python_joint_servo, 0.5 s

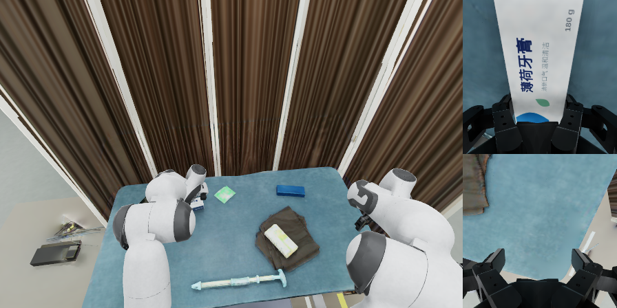R joints -14 -2 -22 -134 -1 133 -103, 406 -539 203, -1 0 -100, 40 -92 0, 85. L joints -1 38 0 -106 33 138 2, 633 289 30, 0 36 -93, -96 -26 -10, 55. Camera -77 33 1138, 71 -1 -71, -3 -100 -1
right.servo_j([-0.236, -0.028, -0.377, -2.344, -0.020, 2.316, -1.805])
right.gripper.move(0.085)
left.servo_j([-0.011, 0.661, -0.008, -1.843, 0.572, 2.414, 0.033])
left.gripper.move(0.055)

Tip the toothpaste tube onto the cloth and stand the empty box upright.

right.servo_j([-0.236, -0.028, -0.376, -2.344, -0.020, 2.316, -1.805])
left.servo_j([-0.012, 0.664, -0.009, -1.836, 0.573, 2.412, 0.032])
